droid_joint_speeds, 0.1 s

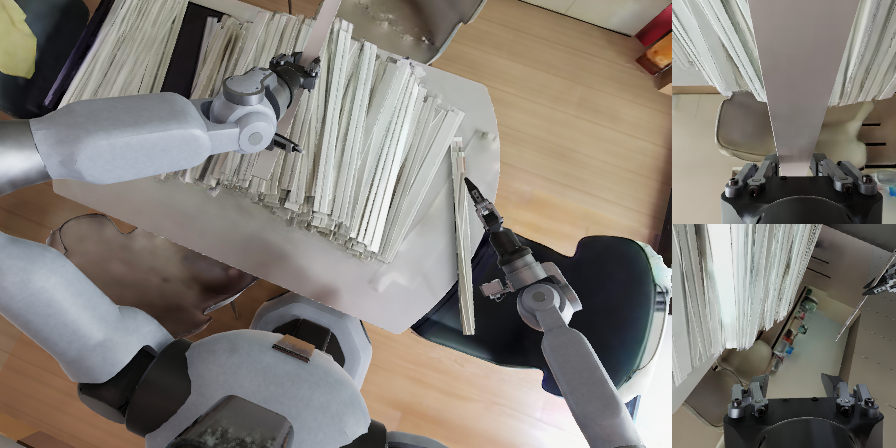R joints -126 -14 64 104 -35 4 30, 548 -217 242, 69 72 -10, -24 36 90, 61. L joints 98 52 -65 -109 33 0 39, 648 196 341, 83 2 -56, -3 100 -1, 33. Camera 215 -31 1001, 18 7 -98, 37 -93 0

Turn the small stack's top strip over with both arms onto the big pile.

[0.52, 0.54, -0.12, 0.27, -1.35, 0.24, -0.86, 0.32, 0.35, -0.10, 0.23, -0.13, 0.39, 0.44, -0.10, 0.78]
